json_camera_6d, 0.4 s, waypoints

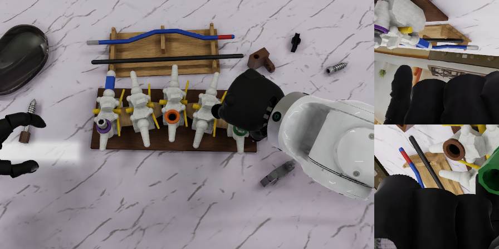R 103 -10 627, 3 35 94, 54 78 -31, 24, tips -15 -125 207, -7 -154 200, -24 -125 103, -9 -127 94, 10 -120 89. L -273 35 624, 80 20 56, 12 -98 17, 54, tips -23 125 203, -12 187 196, -15 136 94, 0 136 82, 16 127 79. Camera 700, -2 -35 -93
{"right": {"position": [0.103, -0.010, 0.627], "rotation": [0.842, -0.514, 0.165, 0.539, 0.785, -0.306], "gripper": 0.024, "thumb": [-0.015, -0.125, 0.207], "index": [-0.007, -0.154, 0.200], "middle": [-0.024, -0.125, 0.103], "ring": [-0.009, -0.127, 0.094], "little": [0.010, -0.120, 0.089]}, "left": {"position": [-0.273, 0.035, 0.624], "rotation": [-0.581, 0.071, 0.811, 0.120, -0.978, 0.172], "gripper": 0.054, "thumb": [-0.023, 0.125, 0.203], "index": [-0.012, 0.187, 0.196], "middle": [-0.015, 0.136, 0.094], "ring": [0.000, 0.136, 0.082], "little": [0.016, 0.127, 0.079]}}

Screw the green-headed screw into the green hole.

{"right": {"position": [0.102, -0.008, 0.627], "rotation": [0.977, -0.205, 0.050, 0.209, 0.913, -0.349], "gripper": 0.009, "thumb": [-0.015, -0.125, 0.207], "index": [-0.007, -0.154, 0.200], "middle": [-0.024, -0.125, 0.103], "ring": [-0.009, -0.127, 0.094], "little": [0.010, -0.120, 0.089]}, "left": {"position": [-0.274, 0.034, 0.624], "rotation": [-0.582, 0.071, 0.810, 0.120, -0.978, 0.172], "gripper": 0.056, "thumb": [-0.023, 0.125, 0.203], "index": [-0.012, 0.187, 0.196], "middle": [-0.015, 0.136, 0.094], "ring": [0.000, 0.136, 0.082], "little": [0.016, 0.127, 0.079]}}
